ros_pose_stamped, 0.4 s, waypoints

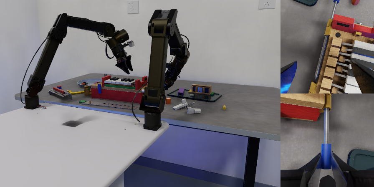R 384 -221 64, 23 48 -85, 96 0 27, 15. L 370 -22 144, 13 -48 -87, -96 -26 0, 85. Camera -817 -631 371, 88 40 -26, 41 -91 -1
right_pose: {position: {x: 0.3842, y: -0.2214, z: 0.0645}, orientation: {x: -0.656, y: -0.703, z: -0.265, w: 0.081}}
right_gripper: {position: 0.0149}
left_pose: {position: {x: 0.3700, y: -0.0215, z: 0.1437}, orientation: {x: 0.768, y: -0.587, z: 0.203, w: 0.155}}
left_gripper: {position: 0.0850}

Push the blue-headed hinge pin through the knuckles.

right_pose: {position: {x: 0.3852, y: -0.2187, z: 0.0633}, orientation: {x: -0.657, y: -0.703, z: -0.261, w: 0.075}}
right_gripper: {position: 0.0000}
left_pose: {position: {x: 0.3700, y: -0.0215, z: 0.1437}, orientation: {x: 0.768, y: -0.587, z: 0.203, w: 0.154}}
